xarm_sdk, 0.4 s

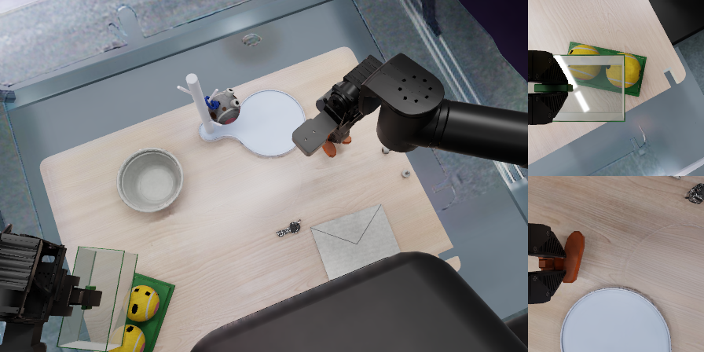R 383 -248 70, 4 -3 -100, 94 33 3, 16. L 234 304 180, -8 2 -100, 46 89 -2, 10. Camera 146 8 904, 23 -10 -97, -38 -92 0
right.set_servo_cartesian([382.6, -248.2, 69.9, 178.5, 2.6, 109.1])
right.set_gripper_position(126)
left.set_servo_cartesian([233.8, 303.8, 179.8, -179.1, -4.8, 152.3])
left.set_gripper_position(80)

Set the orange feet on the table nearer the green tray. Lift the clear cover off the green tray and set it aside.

right.set_servo_cartesian([361.7, -194.7, 69.5, 178.1, 2.9, 121.6])
right.set_gripper_position(0)
left.set_servo_cartesian([299.0, 323.1, 177.8, -179.3, -4.3, 162.8])
left.set_gripper_position(0)
